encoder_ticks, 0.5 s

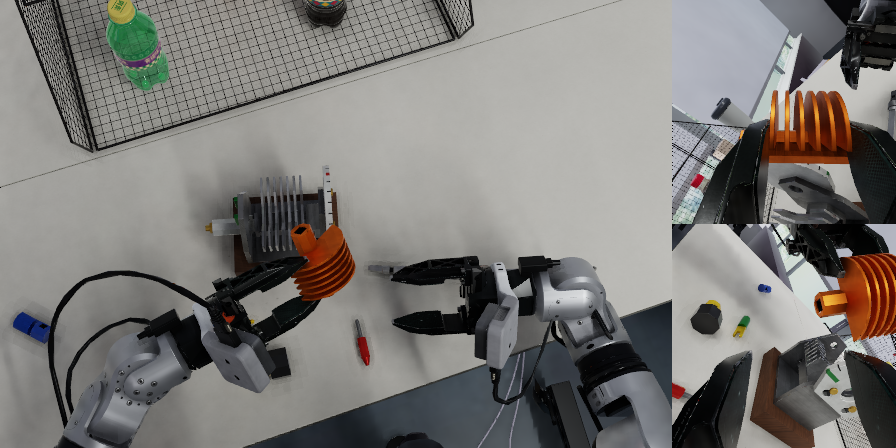R joints -28 -44 22 21 29 -60 65, 253 -75 127, 11 99 -4, 65 -4 76, 51. L joints -28 56 -23 -14 -17 -24 -29, 274 20 186, 33 -94 2, -62 -24 -74, 39. Camera 87 22 917, 31 -5 -95, -17 -99 0
1724,1544,2298,2290,2377,1364,2793,51,1733,2688,1781,1890,1852,1777,1721,39

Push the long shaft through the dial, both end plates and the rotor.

1751,1248,2333,2324,2527,1719,2903,34,1653,2499,1812,1765,1702,2221,2120,0
